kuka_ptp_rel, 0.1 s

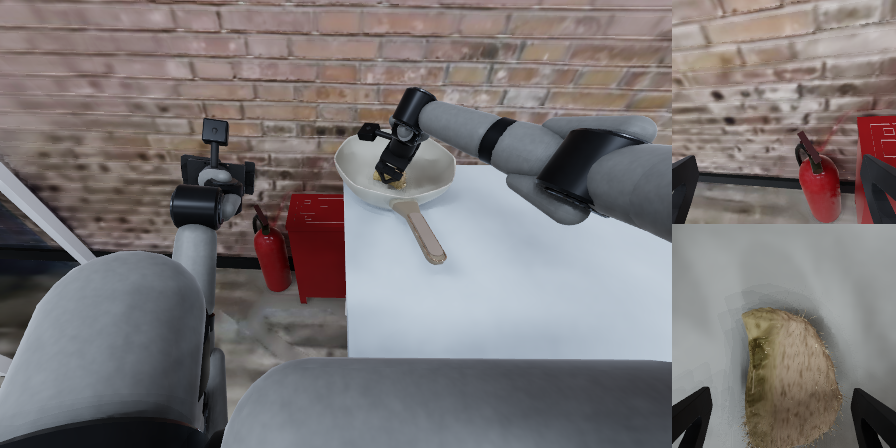R joints -60 10 -50 -60 2 56 -41, 678 -87 55, 37 6 -93, 81 -50 29, 75. L joints 9 17 12 -139 4 59 -1, 581 310 124, 92 19 -35, 12 -97 -21, 89. Torso joints 507. Base. Camera 63 60 478, 70 0 -72, 1 -100 0

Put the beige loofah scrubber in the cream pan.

R: PTP_REL {A1 -1.47, A2 2.57, A3 -0.84, A4 -4.52, A5 2.36, A6 2.59, A7 0.00}
R: GRIP(76.4)
